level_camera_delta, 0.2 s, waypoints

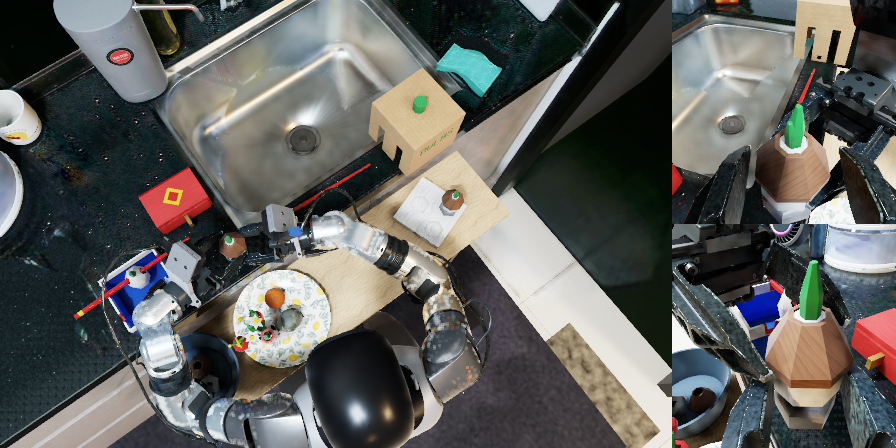R -173 952 262, -99 8 -15, -15 2 99, 38. L -180 926 257, 61 26 75, 78 -3 -62, 54. Camera 1070, 0 95 30, 100 0 0

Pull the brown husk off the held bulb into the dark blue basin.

R500500500500500500462 L502500503500500501501
